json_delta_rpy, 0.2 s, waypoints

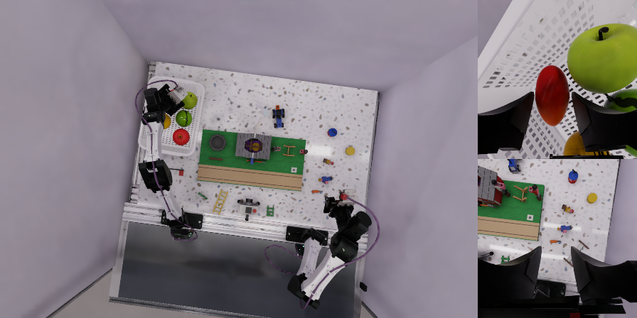R 210 -335 237, 75 11 -65, 15 -99 0, 52. L 572 428 45, 65 -21 -73, -61 -71 -34, 71. Camera 274 52 1429, 4 1 -100, 13 -99 -1

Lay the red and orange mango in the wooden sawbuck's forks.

{"left": {"position": {"x": -1.0, "y": 1.0, "z": -2.1}, "rotation": {"roll": -0.1, "pitch": 0.4, "yaw": 0.3}, "grip": 0.80}}
